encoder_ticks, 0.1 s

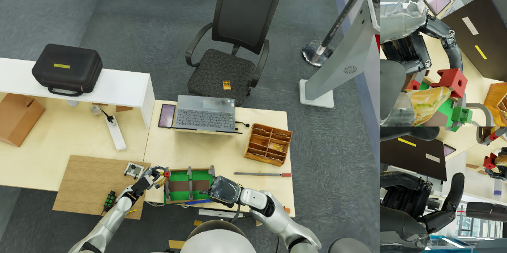R joints -41 -25 45 -120 47 28 -12, 294 -22 305, 16 60 -78, 23 75 62, 42, tips 25 104 128, 18 152 137, 2 107 74, -19 110 78, -39 109 74. L joints -20 28 -34 -92 16 -1 -13, 388 151 229, 3 -99 -16, -100 -4 5, 16, tips 56 -120 109, 58 -145 129, 28 -105 68, 7 -114 72, -12 -119 68. Camera 74 43 1320, 46 1 -89, 5 -100 1
1587,1769,2556,685,2580,2367,1915,42,25,104,128,18,152,137,2,107,74,-19,110,78,-39,109,74,1816,2368,1666,1003,2235,2041,1906,16,56,-120,109,58,-145,129,28,-105,68,7,-114,72,-12,-119,68

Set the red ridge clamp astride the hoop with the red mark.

1614,1787,2542,721,2590,2282,1898,47,25,104,128,18,152,137,2,107,74,-19,110,78,-39,109,74,1777,2407,1650,903,2199,2029,2019,0,56,-119,109,58,-145,129,28,-105,68,7,-114,72,-12,-119,68
